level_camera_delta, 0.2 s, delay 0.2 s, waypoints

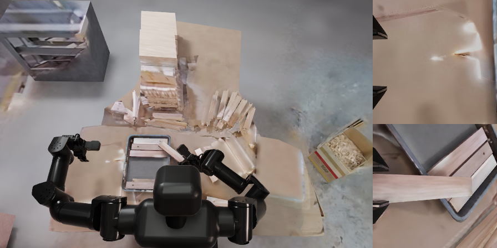R -12 1349 483, -45 81 37, 65 1 76, 41. L -577 1296 495, 5 100 -1, -3 -1 -100, 64. Camera 1428, 1 88 48, 100 -1 0

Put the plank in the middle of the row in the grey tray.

R403501504502453500486 L500501500500500502501
